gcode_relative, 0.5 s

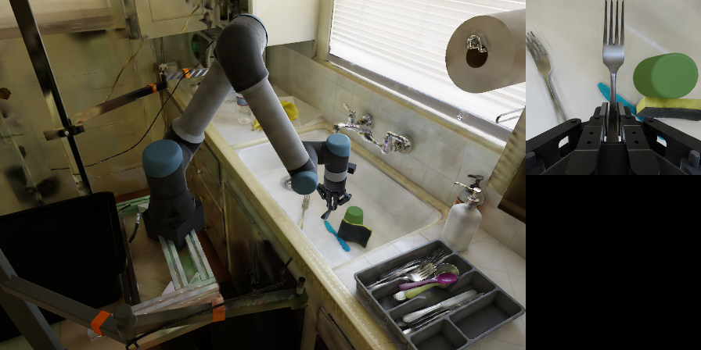R 344 -447 114, 15 0 -99, -7 -100 -1, 10. Camera -634 -672 942, 72 38 -58, 46 -89 0

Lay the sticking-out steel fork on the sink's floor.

G91 G1 X44.3 Y43.5 Z-42.8 A-0.4 B-0.3 C4.3 S0.0
